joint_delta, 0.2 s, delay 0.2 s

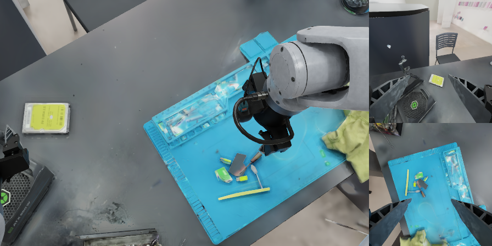R joints 45 -19 -65 -124 45 43 39, 302 -229 129, 6 17 -98, 97 -24 2, 82. L joints 75 -35 -77 -134 -103 49 61, 458 193 274, 80 -13 -58, -15 -99 2, 83. Camera 137 16 958, 27 -15 -95, -49 -87 0

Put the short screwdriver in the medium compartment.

R446433470488414433492500 L500500500500500500500499
